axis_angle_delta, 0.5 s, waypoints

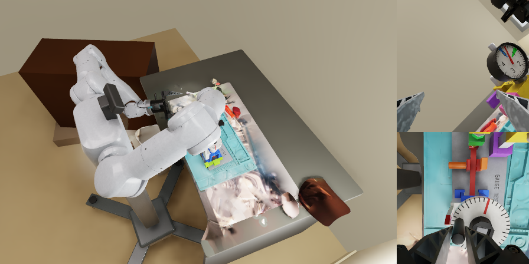R 381 -46 182, 0 0 -100, 100 -1 0, 13. L 363 192 205, 87 -43 24, -19 -75 -64, 82. Camera 68 -577 1118, 26 51 -82, 89 -45 0

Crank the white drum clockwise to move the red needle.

right position: 1.5 1.9 -0.3; rotation: -0.38 0.80 0.46 0.3; gripper: 0.7
left rotation: -0.79 -0.35 -0.50 0.1; gripper: 8.2
